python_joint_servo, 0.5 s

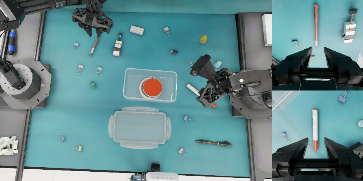R joints 9 -24 58 -12 49 56, -4 -255 85, 13 15 -98, 78 -63 0, 37. L joints 42 13 17 -6 72 -28, 212 193 84, -20 7 -98, -31 -95 -1, 29. Camera -237 -1 969, 24 1 -97, 4 -100 0
right.servo_j([0.159, -0.412, 1.008, -0.212, 0.850, 0.983])
right.gripper.move(0.037)
left.servo_j([0.726, 0.223, 0.290, -0.113, 1.252, -0.483])
left.gripper.move(0.029)

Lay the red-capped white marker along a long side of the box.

right.servo_j([0.170, -0.226, 1.098, -0.291, 0.581, 1.079])
right.gripper.move(0.036)
left.servo_j([0.728, 0.226, 0.286, -0.107, 1.255, -0.482])
left.gripper.move(0.030)
